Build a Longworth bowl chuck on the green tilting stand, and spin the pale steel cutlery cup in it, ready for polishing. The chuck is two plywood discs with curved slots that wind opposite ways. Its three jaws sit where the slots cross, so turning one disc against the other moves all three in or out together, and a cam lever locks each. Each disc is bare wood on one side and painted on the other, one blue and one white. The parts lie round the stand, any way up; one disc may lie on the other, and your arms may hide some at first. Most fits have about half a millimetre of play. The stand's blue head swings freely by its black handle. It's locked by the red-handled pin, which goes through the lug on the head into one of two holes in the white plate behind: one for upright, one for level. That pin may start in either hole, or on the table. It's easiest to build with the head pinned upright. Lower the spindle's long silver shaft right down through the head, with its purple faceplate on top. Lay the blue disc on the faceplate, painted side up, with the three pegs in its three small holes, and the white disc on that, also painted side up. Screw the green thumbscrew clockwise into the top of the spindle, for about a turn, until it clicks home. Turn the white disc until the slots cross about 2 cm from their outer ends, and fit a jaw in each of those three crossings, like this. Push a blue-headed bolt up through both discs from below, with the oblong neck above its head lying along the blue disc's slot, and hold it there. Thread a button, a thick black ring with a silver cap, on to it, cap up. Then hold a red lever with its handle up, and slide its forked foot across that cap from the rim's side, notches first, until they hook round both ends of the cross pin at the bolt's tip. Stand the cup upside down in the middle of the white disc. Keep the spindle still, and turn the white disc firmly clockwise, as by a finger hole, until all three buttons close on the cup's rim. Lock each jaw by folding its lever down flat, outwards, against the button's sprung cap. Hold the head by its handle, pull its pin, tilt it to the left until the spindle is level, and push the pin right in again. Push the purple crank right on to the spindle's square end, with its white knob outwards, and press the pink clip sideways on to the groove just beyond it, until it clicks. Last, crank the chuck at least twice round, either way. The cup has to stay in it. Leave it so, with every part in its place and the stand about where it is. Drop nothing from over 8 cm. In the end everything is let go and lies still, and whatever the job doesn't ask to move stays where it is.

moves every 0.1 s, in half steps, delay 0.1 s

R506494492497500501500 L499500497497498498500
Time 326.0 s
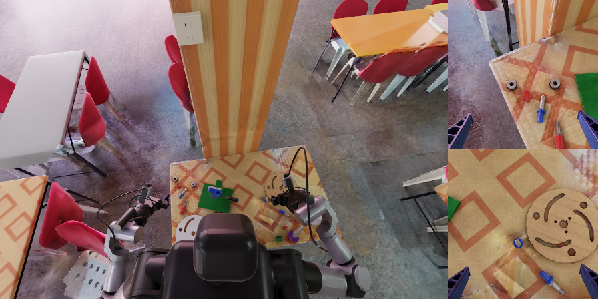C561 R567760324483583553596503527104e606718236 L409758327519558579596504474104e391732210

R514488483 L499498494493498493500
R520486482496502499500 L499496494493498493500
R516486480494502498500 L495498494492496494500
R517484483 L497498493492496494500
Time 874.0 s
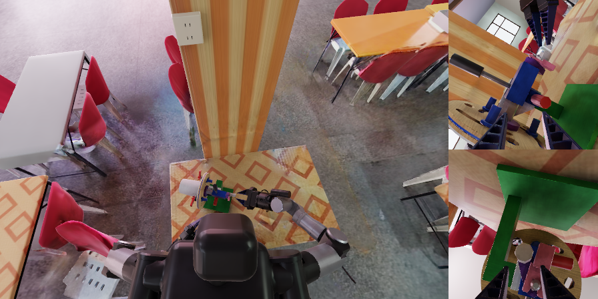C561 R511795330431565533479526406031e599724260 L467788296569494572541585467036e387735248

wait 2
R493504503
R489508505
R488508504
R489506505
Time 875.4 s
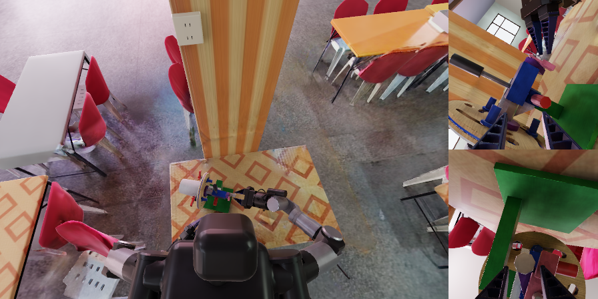C561 R507799332431565533479525406031e596726262 L467788296569494572541585467036e387735248

R493504503
R496506502
R494506501
R493504503
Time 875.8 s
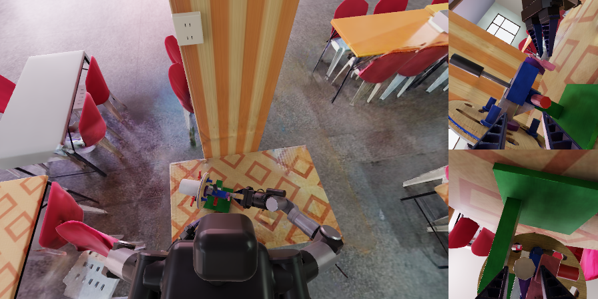C561 R506800332431565533479525406031e595727263 L467788296569494572541585467036e387735248

R493504503
R496504502
R496504502
R496502502
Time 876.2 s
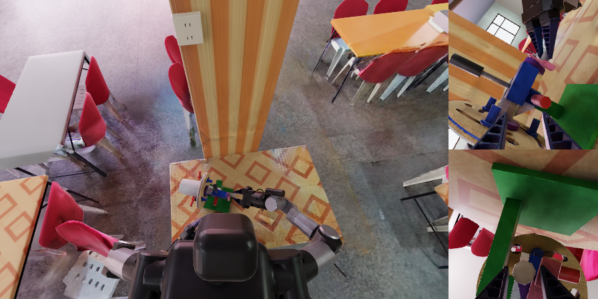C561 R505800333431565533479525406031e594728263 L467788296569494572541585467036e387735248

R497502501498500499478
R499502502498500499478
R500500500500498500489
R500500500500500500492
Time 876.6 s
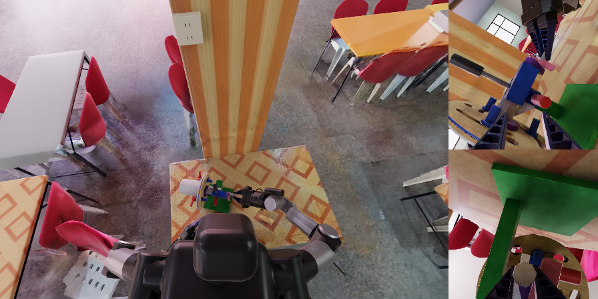C561 R505801333431565532480525405019e594728264 L467788296569494572541585467036e387735248

R500500500500500500491
R500500500500500500491
hold
hold
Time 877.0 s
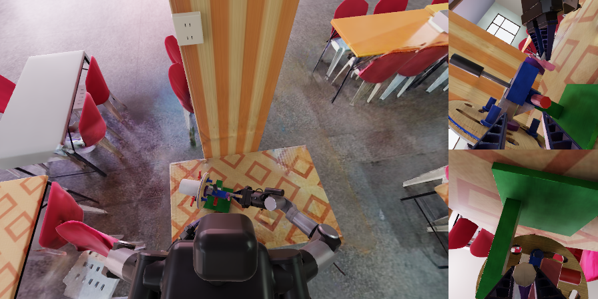C561 R505800333431565532479525405019e594728264 L467788296569494572541585467036e387735248

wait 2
R496504488
R494508477
R493510471
R491506464
R489502463
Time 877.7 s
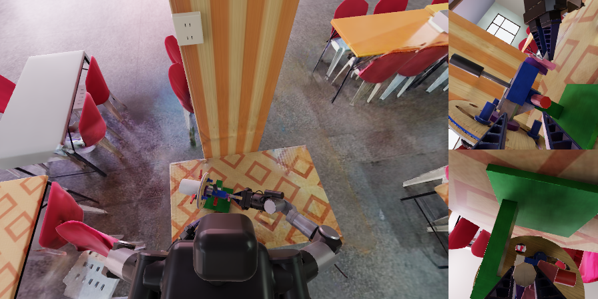C561 R504802329432565533478526406019e595728262 L467788296569494572541585467036e387735248

R488498468
R491492472
R491488472
R489482473
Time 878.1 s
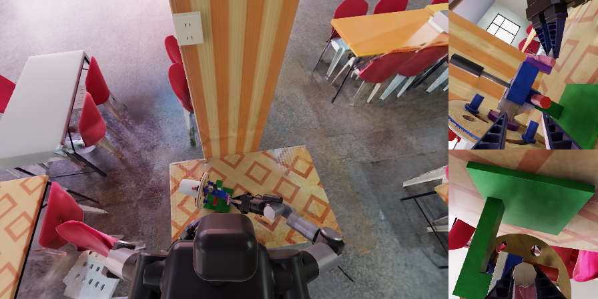C561 R503801323432565533479525405019e597726260 L467788296569494572541585467036e387735248

R492478477
R491474482
R493472485
R494470491
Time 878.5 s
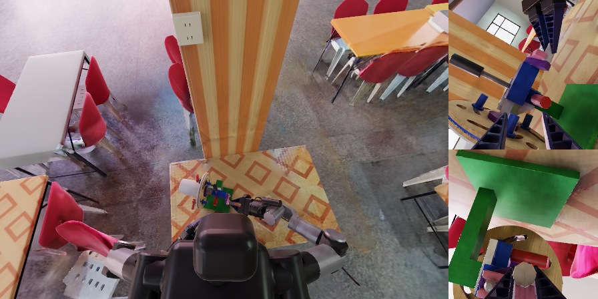C561 R502796319432565532479525405019e599724258 L467788296569494572541585467036e387735248

R495468494
R497468501
R497468505
R499470509
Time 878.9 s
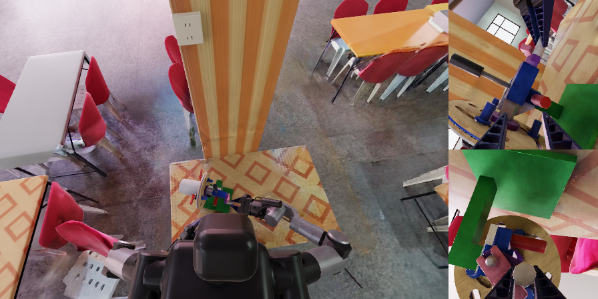C561 R501791319431565532479524405019e601722258 L467788296569494572541585467036e387735248

R500470514
R501472520e501496506
R501474523e498498506
R505478528
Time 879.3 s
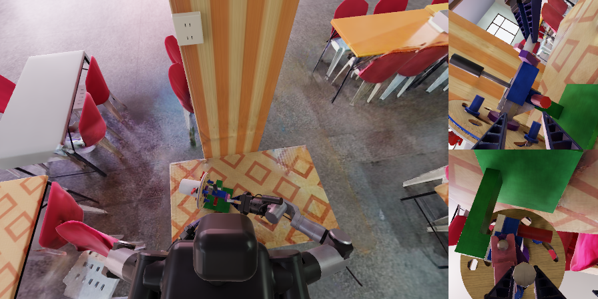C561 R502786322431566531479524405019e601721259 L467788296569494572541585467036e387735248

R506482531
R506486533
R507490536
R507498536
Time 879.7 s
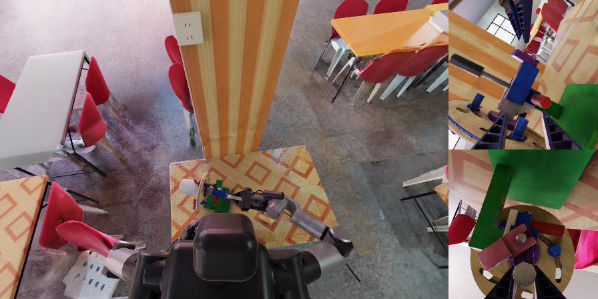C561 R503784327431565531480524405019e601720262 L467788296569494572541585467036e387735248

R506504533
R507510529
R506512526
R504516522
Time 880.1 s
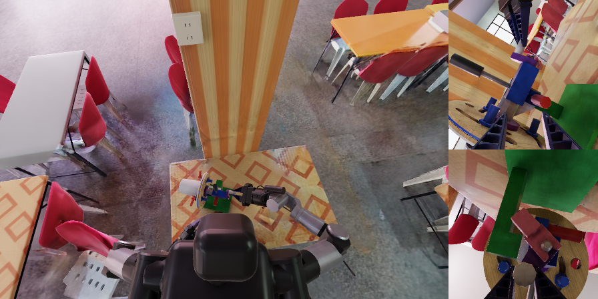C561 R504786333431565532479525405019e599721264 L467788296569494572541585467036e387735248

R504520519
R504524515
R504524512
R502526508
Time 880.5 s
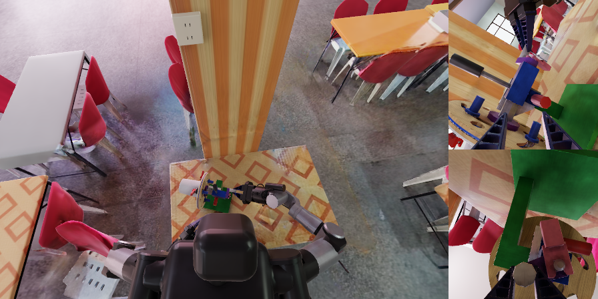C561 R505790336431565532479525405019e596724265 L467788296569494572541585467036e387735248

R502528504
R501528498
R499528494
R498528489
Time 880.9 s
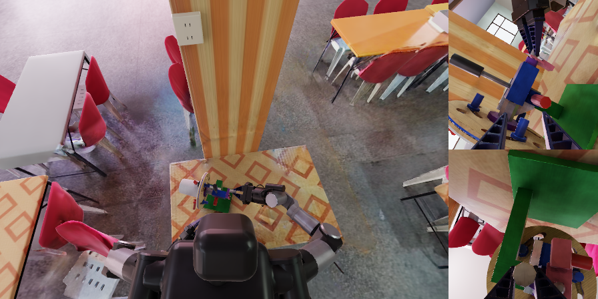C561 R505796336431565532480525405019e594727264 L467788296569494572541585467036e387735248

R497526486
R496522481
R496522478
R495518472
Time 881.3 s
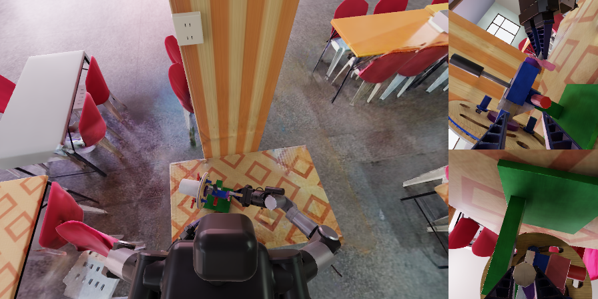C561 R505800334431565533479525406019e593729262 L467788296569494572541585467036e387735248

R493516468
R492510465
R491504464
R489498466e506504477
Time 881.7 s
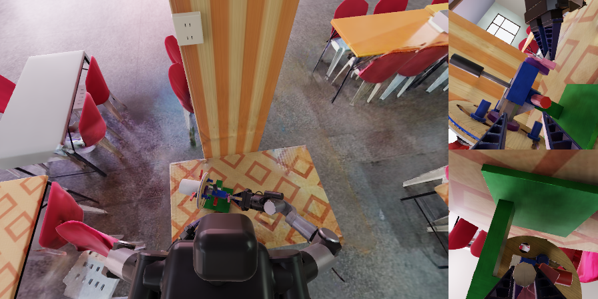C561 R504802327432565533479525406019e594730259 L467788296569494572541585467036e387735248

R491494467e506502477
R492488470
R491484474
R492478477
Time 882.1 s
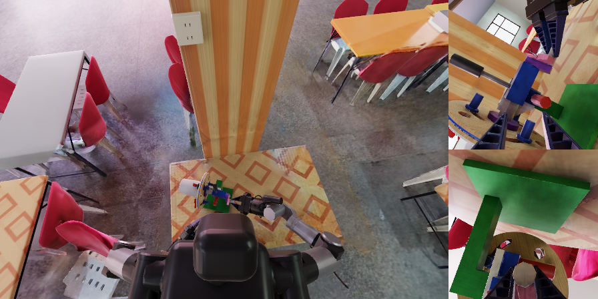C561 R503800322432565532479525405019e596729256 L467788296569494572541585467036e387735248

R492476480
R493472485
R494470488
R495470494
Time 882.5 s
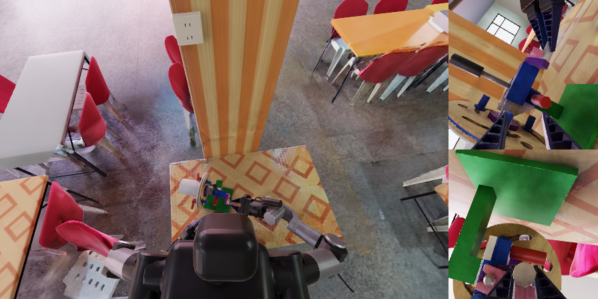C561 R502795319432565532479525405019e598727254 L467788296569494572541585467036e387735248

R496470499
R497468505
R499468509
R500470514
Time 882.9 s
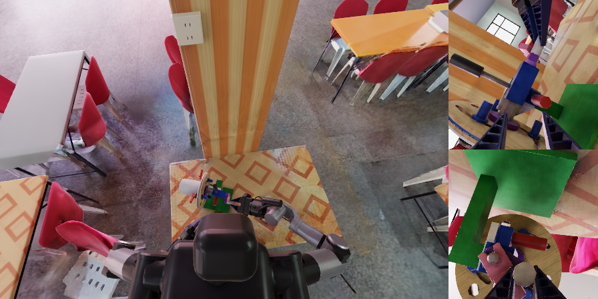C561 R502790319431566532479524405019e600725255 L467788296569494572541585467036e387735248

R500472517
R501474523
R503476527
R504480532
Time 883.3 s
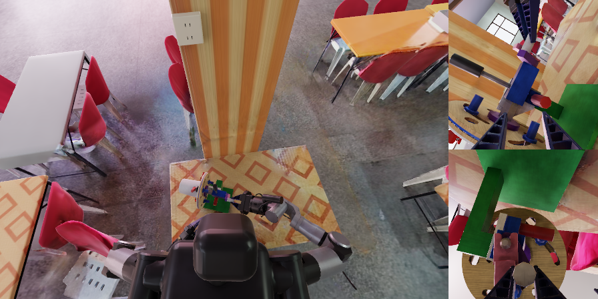C561 R502786322431566531479524405019e600724257 L467788296569494572541585467036e387735248

R506484533e494504513
R507490536e490506510
R508496537
R507504532
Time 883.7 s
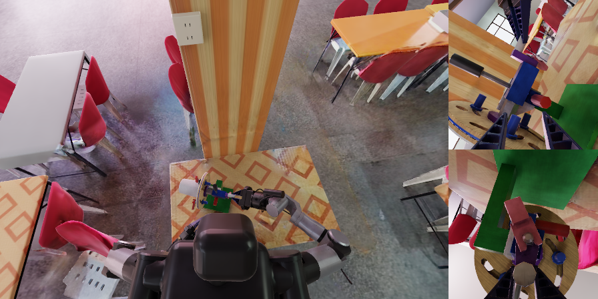C561 R503784329431565532479525405019e599724259 L467788296569494572541585467036e387735248

R507508529
R506514526
R506516523
R505520521
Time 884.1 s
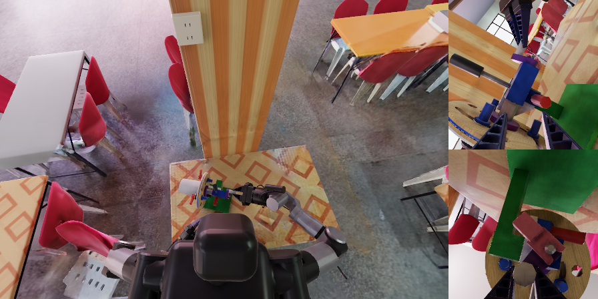C561 R505786334431565532479525405019e597725262 L467788296569494572541585467036e387735248

R505522518
R504526512
R503528509
R502528504
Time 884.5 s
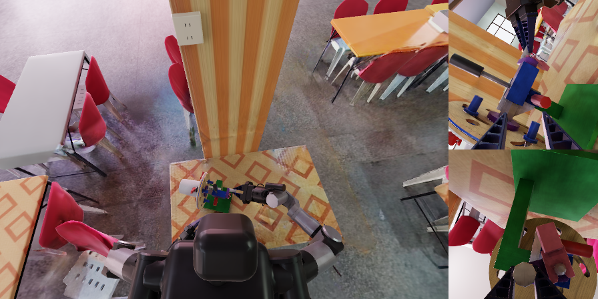C561 R505792337431565532480525405019e594728263 L467788296569494572541585467036e387735248

R501528498
R499528494
R498528489
R499526487
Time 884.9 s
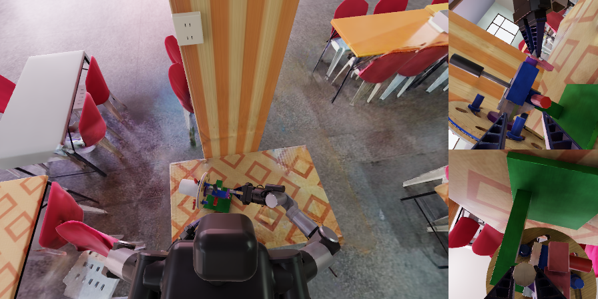C561 R505797336431565532479525405019e592730262 L467788296569494572541585467036e387735248

R499522484
R496518481
R496516481
R496516481
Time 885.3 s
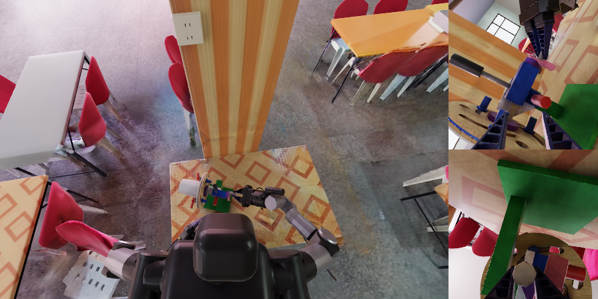C561 R505800334431565533478525406019e592732260 L467788296569494572541585467036e387735248

R496512478
R496510478
R495506479
R495504482
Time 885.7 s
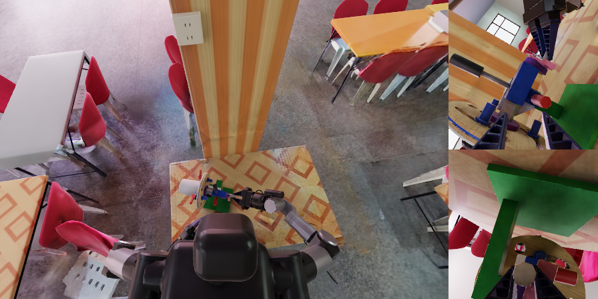C561 R504801330431565533479525406019e592732258 L467788296569494572541585467036e387735248

R495504482
R494502484
R495502487
R496500488
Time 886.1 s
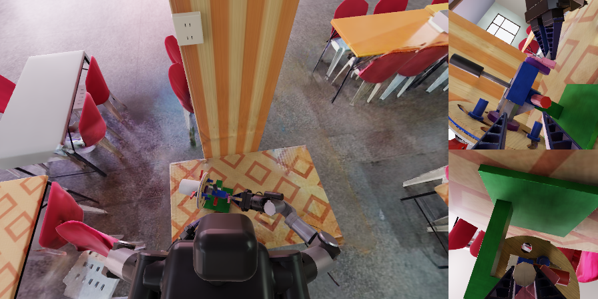C561 R504802328431565533479525406019e593732257 L467788296569494572541585467036e387735248

R495500489
R496498488
R495498489
R495498489e498506489
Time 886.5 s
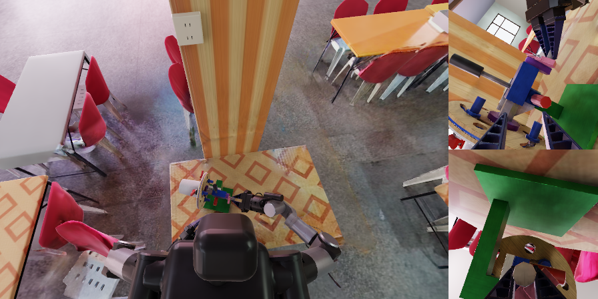C561 R504802327431565533479525406019e593732256 L467788296569494572541585467036e387735248

R495498489e498506489
R495498489
R495496489
R495496489
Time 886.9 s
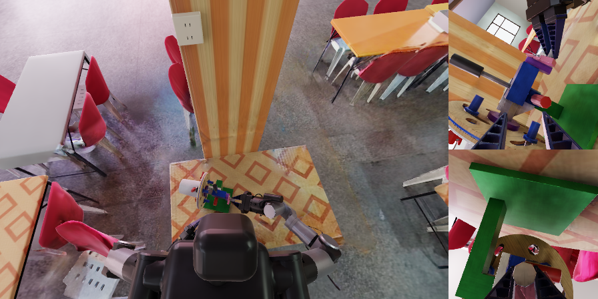C561 R503802326432565533479525406019e593733255 L467788296569494572541585467036e387735248

R495496489
R496498492
R496498492
R496498495
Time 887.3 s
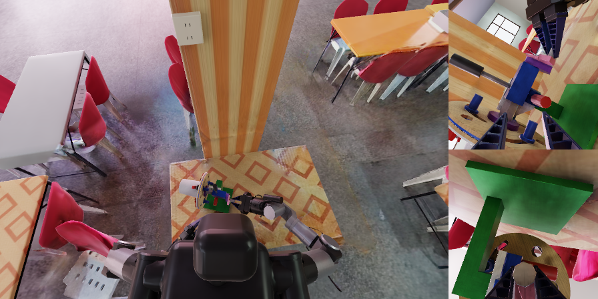C561 R503801324432565533479525406019e593733254 L467788296569494572541585467036e387735248

R496500495
R498500496
R498500496
R498500496
R498500496
R498500496
R498500496
R497500498
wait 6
R499500497500500500517 L488498499
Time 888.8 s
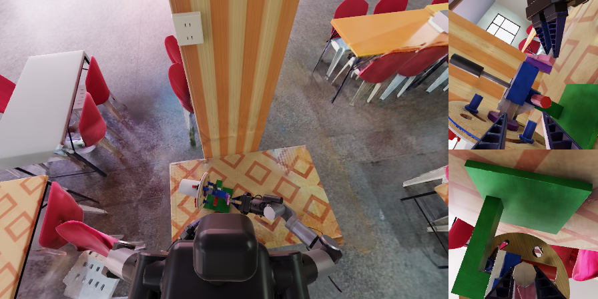C561 R503801324431565533479525406019e594733254 L467788296569494572541585467036e387735248

R499500497500500500517 L476498500
R500500500500500500511 L468498500
R503500502 L471500500
R503500502 L471500500
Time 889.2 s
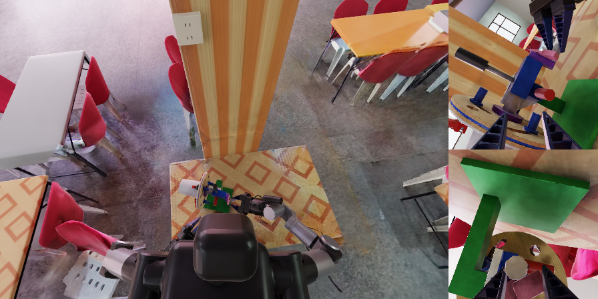C561 R502801323431565532479525405034e594733254 L462788297569494572541585467036e385733247

R502500504 L470498498
R502500504 L468498500
R503500502 L478500500
R509494501 L478500500
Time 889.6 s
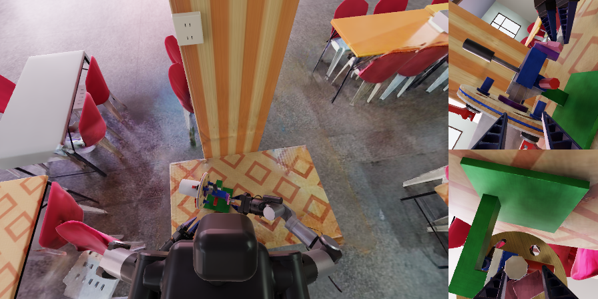C561 R502801323431565532479525405034e594732254 L457788297569494572541585467036e383731247

R516490499 L474498499
R518488498 L468498500
R518486498 L471498500
R518486498 L471500500
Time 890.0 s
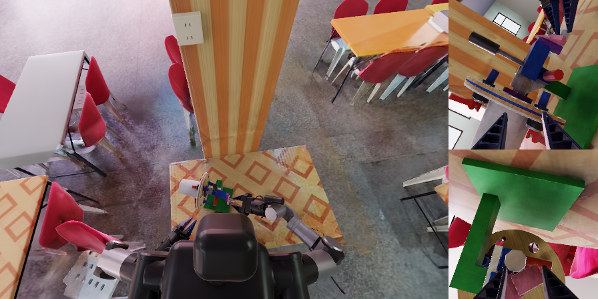C561 R505798322431565532480524405034e596730252 L451787297569494572541585467036e382729247

R518486498 L471500500
R518488498 L471500500
R514490500 L477498498
R513492499 L480498498
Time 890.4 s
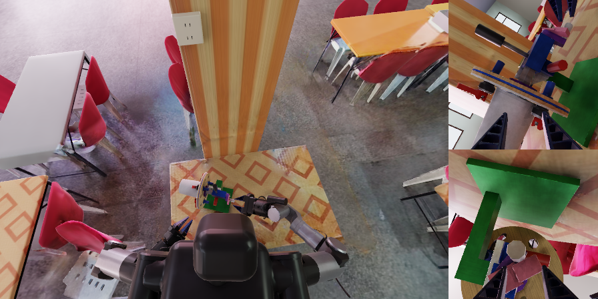C561 R507797321431565532480524405034e598728251 L446787297569494572541585467036e381728247

R513490499 L480500498
R513490502 L480500498
R512490504 L481500499
R512492501 L484500499
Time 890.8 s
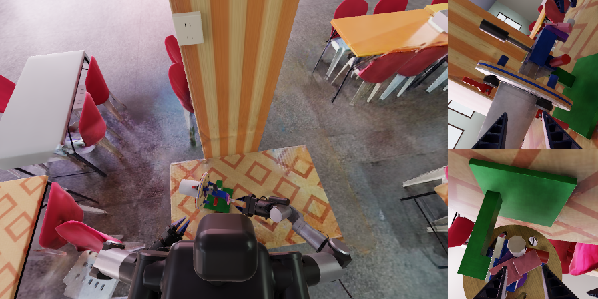C561 R509795320431565532479524405034e600727250 L443786297569494572541585467036e380727247

R512494501 L484500499e495496489
R510494502 L484500499e496496488
R510494502 L484500501
R509494501 L490500500
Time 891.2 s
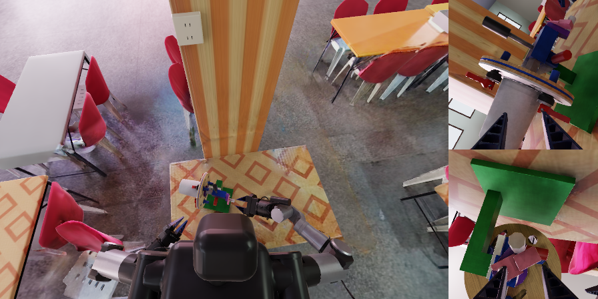C561 R510794319431565532480524405034e601726249 L440786296569494572541585467036e379726246

R509496501 L490500500
R508496503 L489498502
R508496503 L490498500
R508494503 L490500500
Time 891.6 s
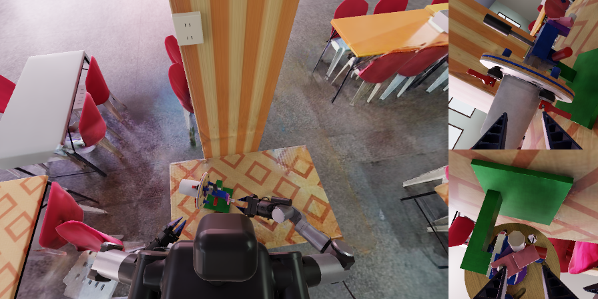C561 R511793319431565532480524405034e601725249 L439786296569494572541585467036e379725245

R509494504 L490500500
R509494504 L491500499
R508496503 L491498499
R508496503 L490500500
